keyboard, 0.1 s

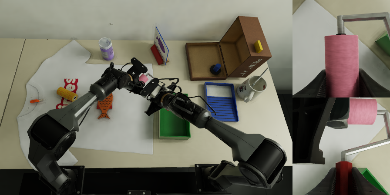R 55 726 313, -29 83 48, 68 -17 72, 20. L -18 745 379, 31 89 34, 72 1 -69, 37. Camera 874, 3 92 39, 100 -3 0

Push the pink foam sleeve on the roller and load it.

R> x15 L> d1 r1 w2 x16
